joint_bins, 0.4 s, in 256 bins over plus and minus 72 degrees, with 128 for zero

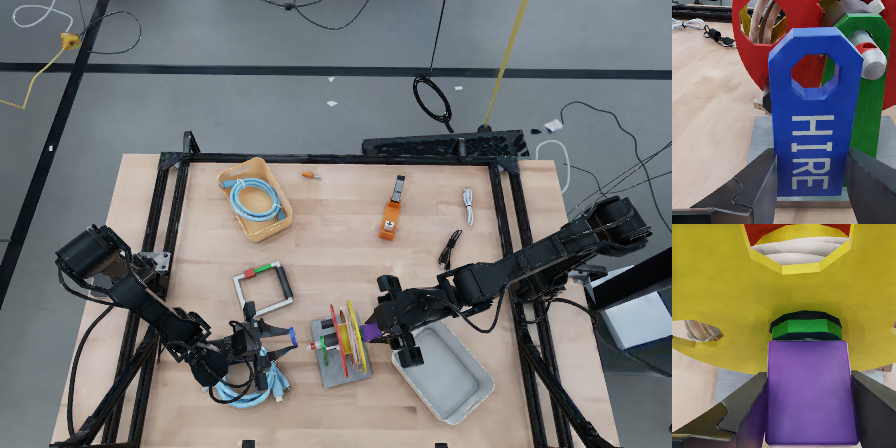R joints 20 87 49 -6 3 5, -127 -70 130, -18 69 -70, 97 24 -2, 34. L joints -43 104 29 50 -53 -21, -141 102 95, 24 -93 -27, -97 -25 1, 30. Camera -301 6 1029, 42 0 -91, 1 -100 0

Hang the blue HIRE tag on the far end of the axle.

128 128 128 128 128 128 70 126 142 138 137 126 132 57
